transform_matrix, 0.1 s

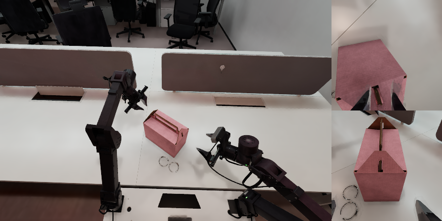R 213 -100 226, 56 74 -38, 80 -60 0, 87. L 425 197 211, 16 -37 -91, 73 -58 36, 23. Camera -100 75 817, 64 0 -77, 2 -100 2
right matrix: 0.227 0.800 0.556 0.213 0.300 -0.600 0.741 -0.100 0.926 -0.002 -0.377 0.226; gripper: 0.087
left matrix: 0.668 0.727 0.159 0.425 0.722 -0.583 -0.373 0.197 -0.178 0.364 -0.914 0.211; gripper: 0.023

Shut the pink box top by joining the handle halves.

right matrix: 0.228 0.800 0.556 0.212 0.300 -0.600 0.741 -0.100 0.926 -0.002 -0.377 0.226; gripper: 0.088
left matrix: 0.779 0.581 0.236 0.442 0.596 -0.570 -0.565 0.214 -0.194 0.581 -0.790 0.233; gripper: 0.063
